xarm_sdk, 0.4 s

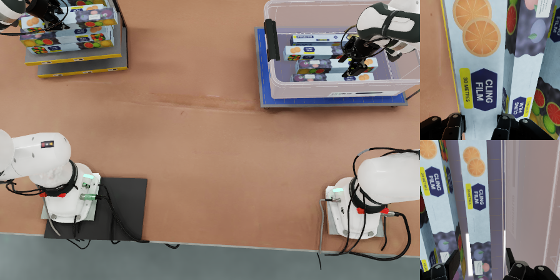R 452 -472 178, -8 21 -97, -100 -6 7, 65. L 534 560 268, 30 -25 -92, 95 17 26, 37. Camera -196 -1 1142, 33 1 -94, 5 -100 0
right.set_servo_cartesian([452.0, -471.6, 177.6, 175.7, 12.5, -87.4])
right.set_gripper_position(619)
left.set_servo_cartesian([534.2, 560.4, 268.3, 164.3, 16.9, 95.5])
left.set_gripper_position(356)

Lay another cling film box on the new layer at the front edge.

right.set_servo_cartesian([455.5, -485.0, 134.3, 176.0, 11.8, -87.4])
right.set_gripper_position(615)
left.set_servo_cartesian([536.0, 597.0, 249.6, 165.1, 16.7, 95.5])
left.set_gripper_position(0)
